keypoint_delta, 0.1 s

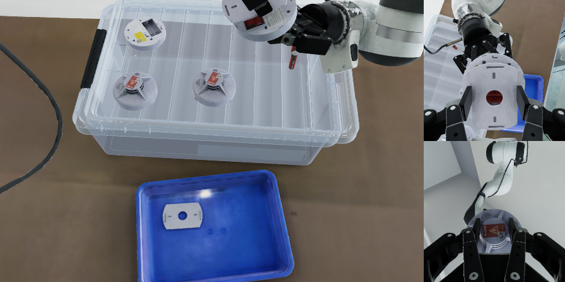R 79 458 465, -75 -44 -49, 59 -11 -80, 45. L 61 391 463, 47 88 8, 21 -2 -98, 60. Camera 910, -1 87 50, 100 1 0

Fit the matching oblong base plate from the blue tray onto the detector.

R500500500524496468477505532 L510497499495498543513495465
